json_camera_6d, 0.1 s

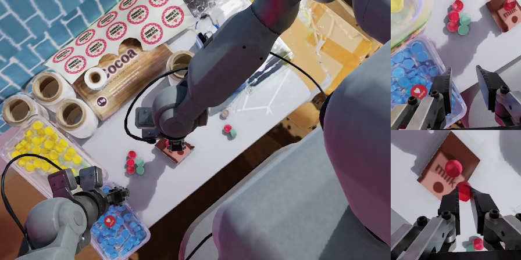R -44 19 1237, 0 16 99, -3 -99 16, 15. L -171 147 1143, 24 -3 97, 92 -31 -24, 27. Camera 1280, 0 -17 -99
{"right": {"position": [-0.044, 0.019, 1.237], "rotation": [-1.000, 0.030, -0.001, -0.030, -0.986, 0.163], "gripper": 0.015}, "left": {"position": [-0.171, 0.147, 1.143], "rotation": [-0.305, -0.951, 0.044, 0.921, -0.306, -0.241], "gripper": 0.027}}

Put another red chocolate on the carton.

{"right": {"position": [-0.045, 0.021, 1.247], "rotation": [-1.000, 0.031, -0.001, -0.031, -0.986, 0.161], "gripper": 0.009}, "left": {"position": [-0.171, 0.147, 1.143], "rotation": [-0.304, -0.952, 0.044, 0.921, -0.306, -0.240], "gripper": 0.026}}
